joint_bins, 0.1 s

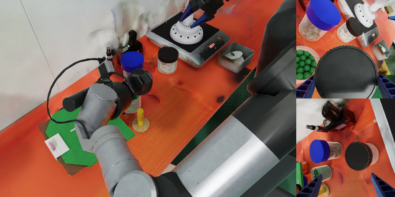R joints -14 -79 13 -121 -76 45 -24, 419 -240 227, 57 38 -73, -30 -72 -62, 76. L joints -27 55 -28 -92 114 51 115, 400 94 178, 24 -86 -46, -55 -51 67, 90. Camera 42 528 772, 38 -51 -77, -80 -59 0

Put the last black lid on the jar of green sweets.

136 123 126 120 160 133 138 184 127 137 126 119 113 126 132 182
